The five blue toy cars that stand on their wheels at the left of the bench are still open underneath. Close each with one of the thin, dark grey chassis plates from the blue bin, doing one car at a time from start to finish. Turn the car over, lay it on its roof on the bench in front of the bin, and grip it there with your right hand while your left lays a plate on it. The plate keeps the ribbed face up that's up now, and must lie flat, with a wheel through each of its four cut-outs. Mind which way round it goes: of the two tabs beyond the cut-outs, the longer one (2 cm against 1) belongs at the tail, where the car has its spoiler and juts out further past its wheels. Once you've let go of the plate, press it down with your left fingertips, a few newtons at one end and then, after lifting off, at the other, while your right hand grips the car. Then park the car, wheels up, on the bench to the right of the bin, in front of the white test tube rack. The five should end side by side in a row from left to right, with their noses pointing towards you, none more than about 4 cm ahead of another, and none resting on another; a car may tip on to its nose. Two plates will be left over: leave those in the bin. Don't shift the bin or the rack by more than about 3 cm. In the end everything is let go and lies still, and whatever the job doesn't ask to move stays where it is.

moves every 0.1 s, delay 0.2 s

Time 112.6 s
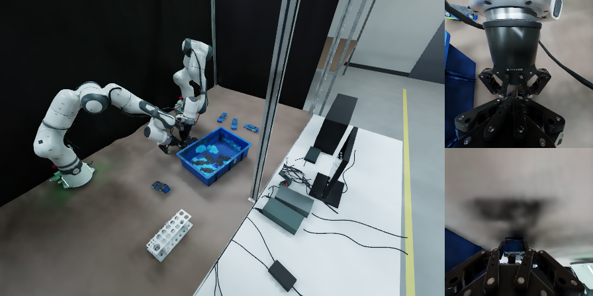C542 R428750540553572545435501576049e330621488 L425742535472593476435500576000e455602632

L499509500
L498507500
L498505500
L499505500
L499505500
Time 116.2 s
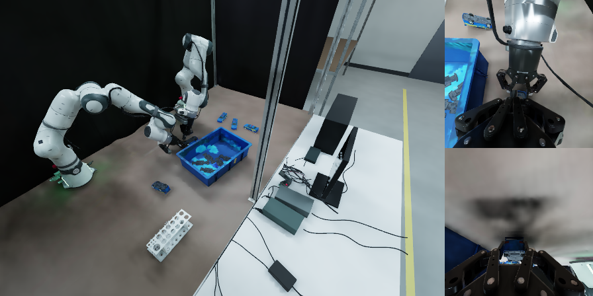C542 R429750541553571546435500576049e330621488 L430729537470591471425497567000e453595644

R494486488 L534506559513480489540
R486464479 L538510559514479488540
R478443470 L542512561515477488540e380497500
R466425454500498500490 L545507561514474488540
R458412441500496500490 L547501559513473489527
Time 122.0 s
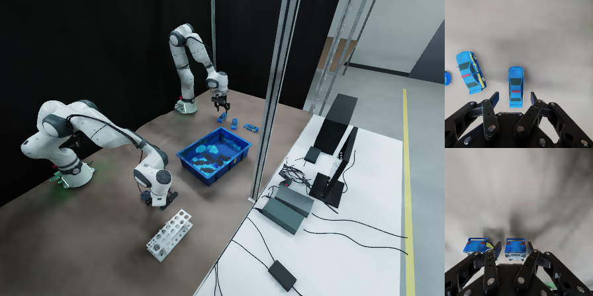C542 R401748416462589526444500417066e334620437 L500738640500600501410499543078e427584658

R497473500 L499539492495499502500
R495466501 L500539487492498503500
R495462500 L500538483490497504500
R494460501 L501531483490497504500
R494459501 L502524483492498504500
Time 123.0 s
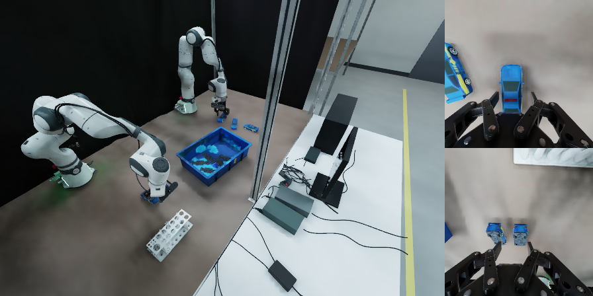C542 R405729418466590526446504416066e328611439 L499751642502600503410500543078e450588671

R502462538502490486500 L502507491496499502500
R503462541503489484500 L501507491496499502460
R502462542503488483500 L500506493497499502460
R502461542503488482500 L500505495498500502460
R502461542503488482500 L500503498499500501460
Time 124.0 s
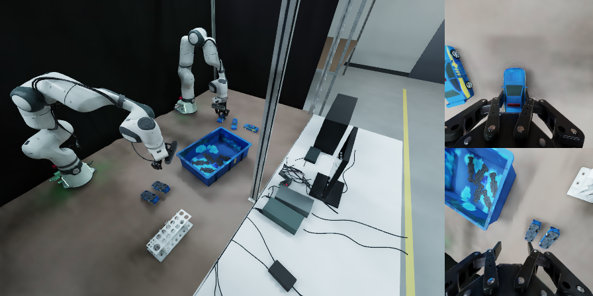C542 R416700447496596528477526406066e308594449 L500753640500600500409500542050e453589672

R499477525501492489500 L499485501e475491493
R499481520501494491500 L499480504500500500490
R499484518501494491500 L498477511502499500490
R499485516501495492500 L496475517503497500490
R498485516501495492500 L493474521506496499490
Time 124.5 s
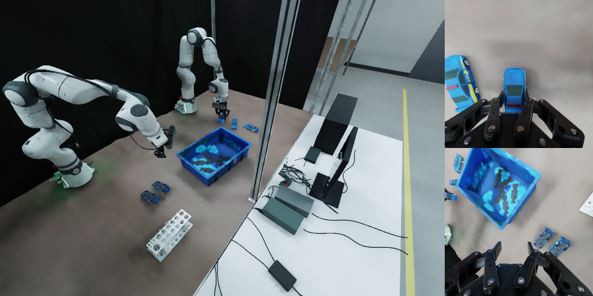C542 R419691459508595531493531405066e300590452 L500750633498600493408500540050e450589671

R499483518501495492512 L489468518505491501490e416489438
R500480521501494491512 L489460513504488502490
R502477527501492488512 L487443498499478506490
R504475532502491486500 L487428485494468510490
R505478537502490484500 L483415471488456518490
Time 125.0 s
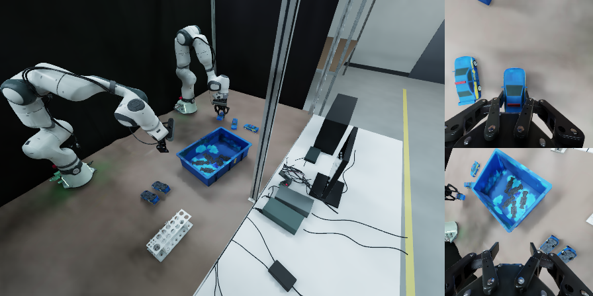C542 R423685466515593534503534406077e297589453 L497742632491599486404495527050e435585661

R505481539502489483500 L478408461485447524490
R505488540502488483500 L474409455483442530490
R506494539502488483500 L471414451482441535490e426518494
R507498539502488483500 L468427450482444540490e446514500
R507499538502488482500 L467439449482447544490
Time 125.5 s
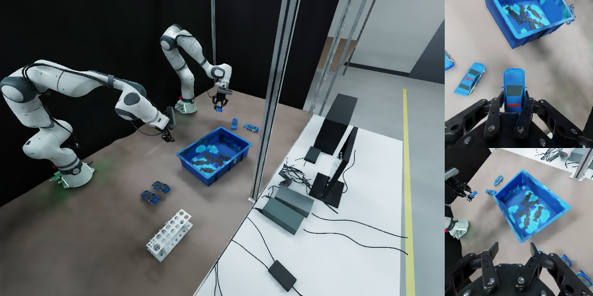C542 R428677481529586541523535409078e294588456 L489713616476587456412462473050e407587652

R509500538502488482500 L465458449483453548490
R510501539501489482500 L464472450484459551490
R512502539501489483500 L463486451489466552490
R514503540501489483500 L464494450492473553490
R515503540502488483500 L465499448500480553490
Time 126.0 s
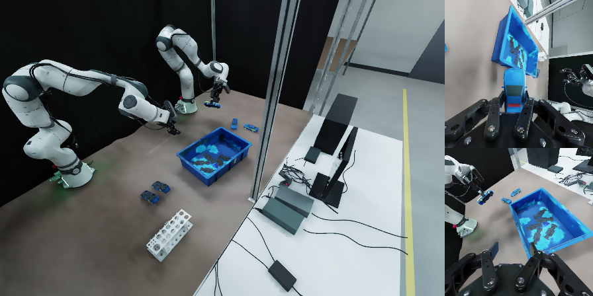C542 R432676497541576550545531416078e294588458 L479693593472554421478416450050e399588654

R517503540502488483500 L466501445505485552490
R520501540502488483500 L467501443512489551490
R522500541502488482500 L470500441517491549490e534493505
R524499542503488482500 L472500440521492547490
R524500543503488482500 L473500439523492546490
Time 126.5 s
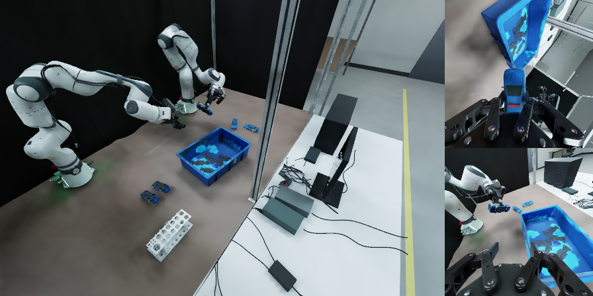C542 R436676513548564560564522426078e299590460 L466692573464535414546427450050e405586656

R524500542503489483500 L474501443522493542490
R524500541503489483500 L477501447521493539490
R522500537502491485500 L482501457518494532490
R519499533502492487500 L487500465515495526490
R515498525502494490500 L493501478510496517490
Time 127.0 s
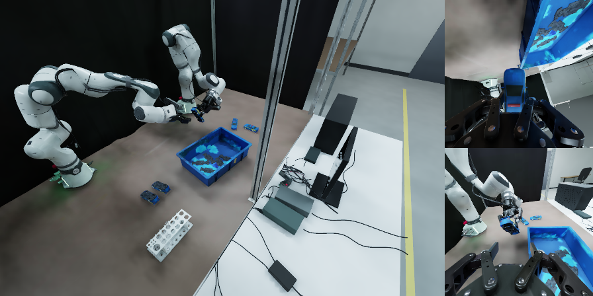C542 R442676528551550570578508437078e307594462 L455692553451535421578478442050e417584657

R512497518502495492500 L496501488506498510490
R508497511502497495500 L498502495504499504490
R506497507502498497500 L499502499503500502490
R504497505 L499502500503500500490
R503497504 L499502500503500500490
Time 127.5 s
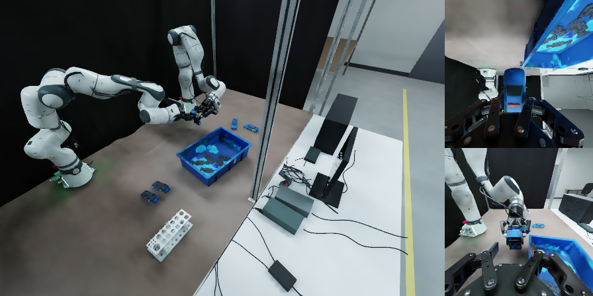C542 R446677535551544574582500443078e313597462 L452691545447532421583499444050e426585656

R502497504 L499502500503500500490
R502498504 L499501501
R502499503 L499501501
R502500502 L500501502
L500501503
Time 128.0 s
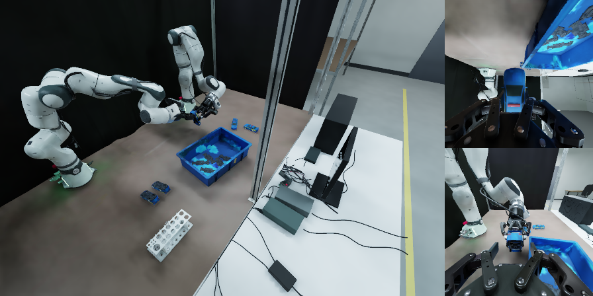C542 R446676536551543574582500443078e313597462 L452692544447533422583500444050e427585656

L501500503
L501500503
L501500503
L501500502
hold
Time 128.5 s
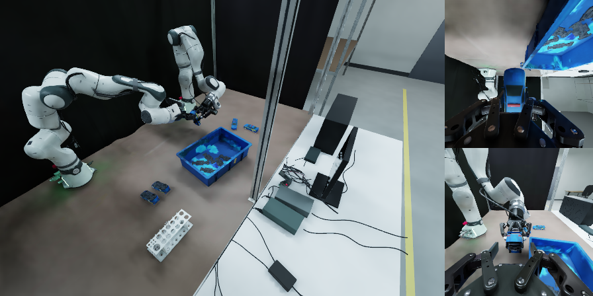C542 R447676537551542575582500443078e314598462 L452692545447533422583501444050e427585656

hold
hold
hold
hold
hold
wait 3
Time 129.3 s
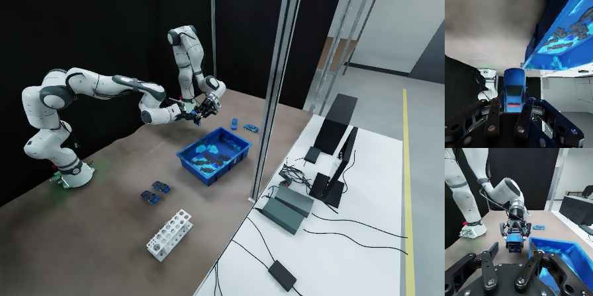C542 R447676537551542575582500443078e314598462 L452692545447534422583500444050e426585656

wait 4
R500501502
R501503505
R506507513
R511511519501499500500
R516515524
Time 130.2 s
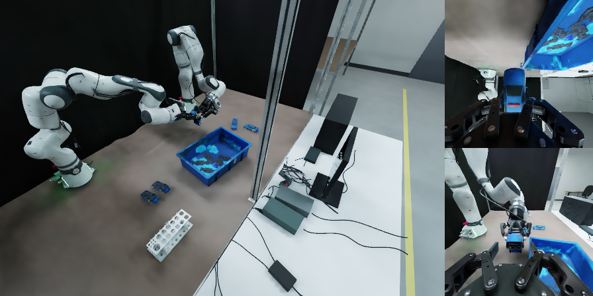C542 R446676537551542575583500444078e315598462 L452692545447534422583500444050e426585656

R522518527
R522517523
R520515518
R515510511
R511505506
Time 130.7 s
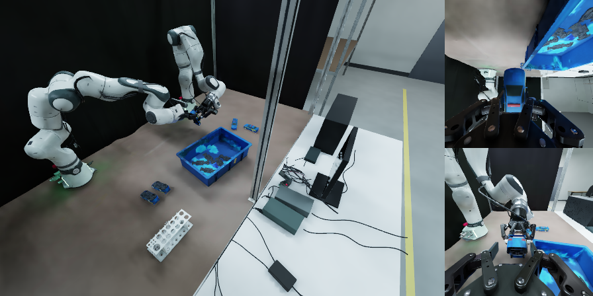C542 R449680545549541577584502446078e319602464 L452692545447534422583501444050e426585656

R508502503
R507502502498502500500
R506502502498502500460
R505503503498502500460
R504503503498501500460
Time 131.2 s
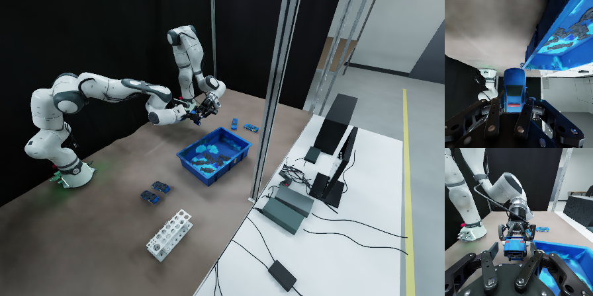C542 R451681546550540577584502445078e322604464 L452692545447534422583501444050e426585656

R503503503499501500460
R502503501500500500460
R502502500500500500460 L500498499
R502502500500500500460 L500498498
R502501499 L500498498
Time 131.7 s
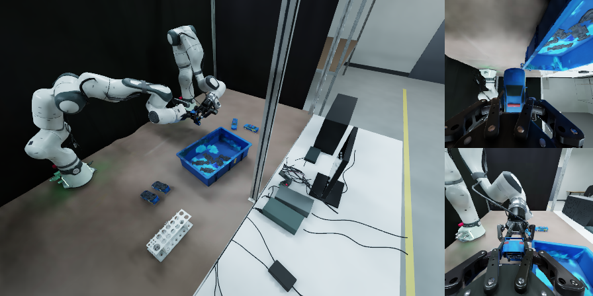C542 R452682547551541576583501444050e322604465 L452692546447534422583501444050e426585656

R501501499 L499498498
L499498498
L499498498
L499498498
L499498498
L499498498499500500520
L499498498499500500520
L499498498499500500520
L499499498500500500516
L502503500
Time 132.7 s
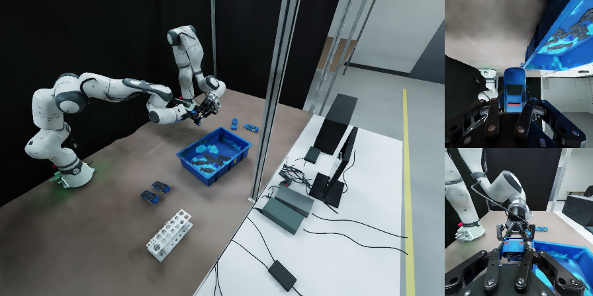C542 R452682547551541576583501444050e323605465 L452692545447534422582501443060e426585656

R499495501 L502504501
R498494501 L502504501
R497495501 L503504501
R497497500 L503504501
R496498500 L502503501
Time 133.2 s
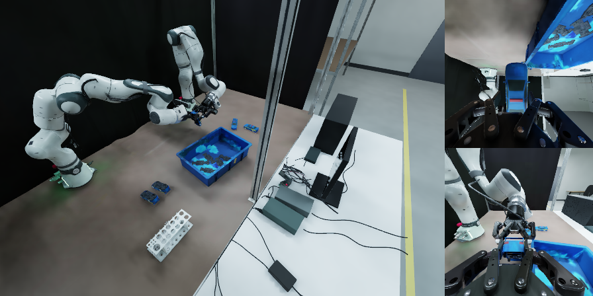C542 R453683547551541576583501444050e323605465 L452691545446533423582500443070e426585656

R496498499 L500502501
R496498499
R496498499 L502499505
R496499499 L506497509
R496500499 L513492519
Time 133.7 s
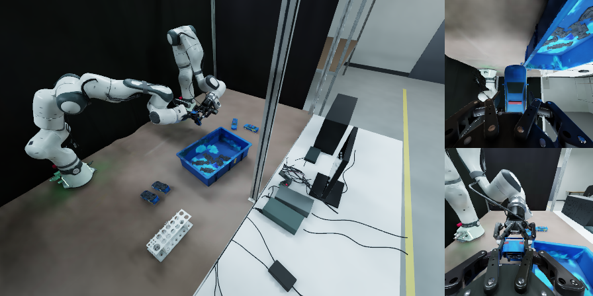C542 R453682547551541576583501444050e323605466 L452692545447534422583500444070e426585656

R496501500 L519487528
R497501500500501501490 L520486529
R499501500501501502490 L520489526
R500500500505504508490 L518494515501503499500
R500500500509508514490 L517497505501504500500
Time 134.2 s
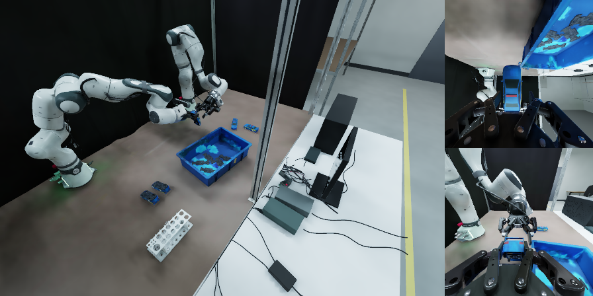C542 R452682547551541576583500444050e323605466 L457689549449533421584500446070e423584657

R498499499515515525490 L518498496501504501486
R495500498520520534490 L523499490501504501486
R490500497524527542490 L526501484500505498486
R486500497526531548490 L527503480499506496500
R483500497525532548490 L525504475499510487500
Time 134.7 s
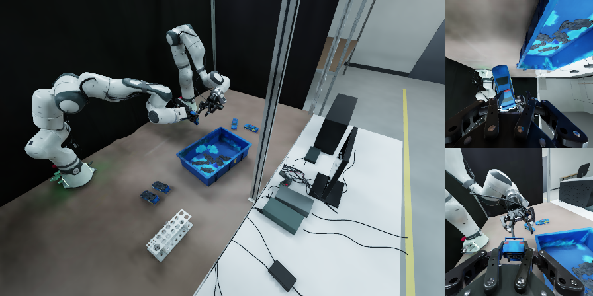C542 R452682546551542575570531435050e322604466 L464687550451536421584498446057e424584657

R485499498519525537490 L518505480499509489500
R484499497518526536490 L516504476499512482500
R488500497513520527490 L510505483498510487500
R487501496516524531490 L510511477499516476500
R491501497512519524490 L507512482499515481500
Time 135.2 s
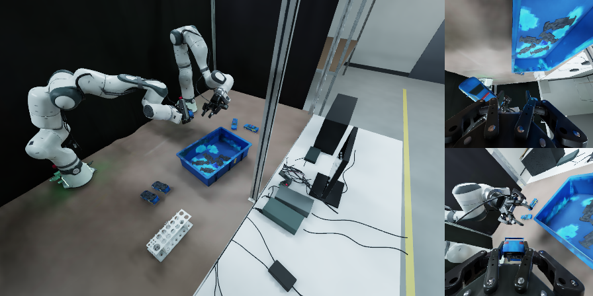C542 R446682545553549570517574435050e317601467 L471687543453546425580487442056e430585657

R489502496515523528490 L510516474500520472500
R491501497512519523490 L509513480499516479500
R488505495516526530490 L511525472499523472500
R487508495518530532490 L512537467501529466500
R488508495516527529490 L511532471500525474500
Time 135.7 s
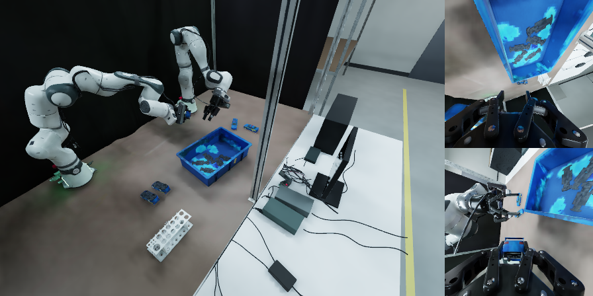C542 R442683545553554565474583451050e314598468 L473690537458563435562467429056e433586655

R486518495519532532490 L511543462501529474500
R484528494522538536490 L513556461503534472500
R489524494516529527490 L514550467503528478500
R487537495517532528490 L512559462505531479500
R487547495521538532490 L513570462509537476500
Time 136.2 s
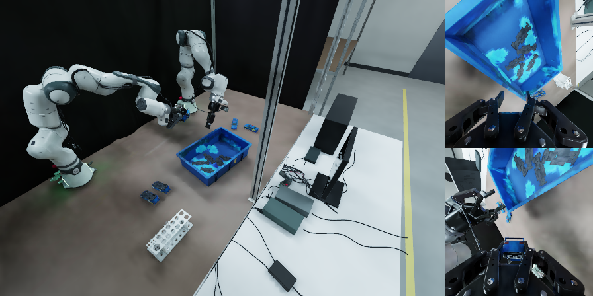C542 R436689543553561558429570492050e311597470 L475702529471583453517456412056e444590650

R487562495525545536490 L512580461513543472500
R488572497527548537490 L508586459516547472500
R494578499525543532490 L502590465519545477500
R499579501522539528490 L502592472520543480500
R508577504517529519490 L507584480518535485500
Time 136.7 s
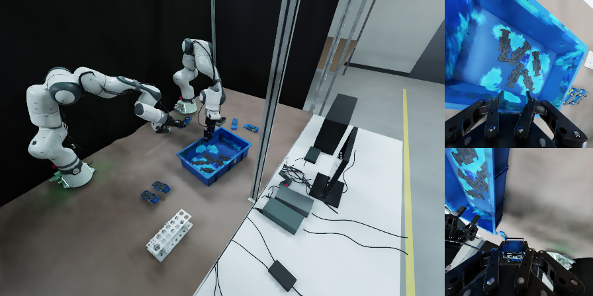C542 R427707540552569550417529547050e314600473 L475722517487596476459473413056e455602633

R515577504512521512490 L511577487516529489500
R518573505506512506490 L516561495512520493500
R517569506502506502490 L519549501509514495500
R516556507 L520536505507509497500
R514545507 L519528508506507498500
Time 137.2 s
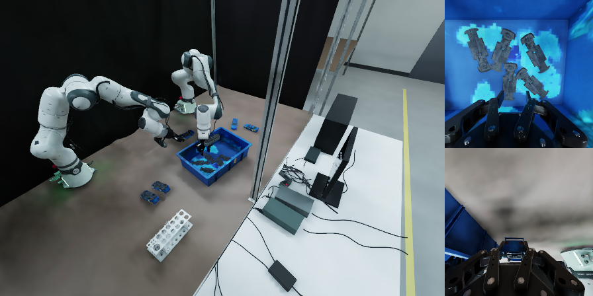C542 R424734539551572547433499574050e324610479 L470742508498600494429495430056e455617615

R513528507 L517524509506506498500
R513516506 L515524509506506498500
R512508505 L514525510505505498500
R511504504 L513526510505505498500
R510505504 L510525508504504499500
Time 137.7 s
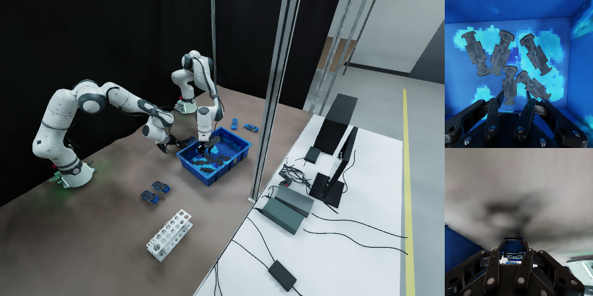C542 R425748540551573546434498575050e329618484 L472744507499600496427497432056e455620613

R508506503 L506520505503503500500
R508506503 L503513502
R507506503 L501505500
R505506503 L500498500
R503505502 L500494500
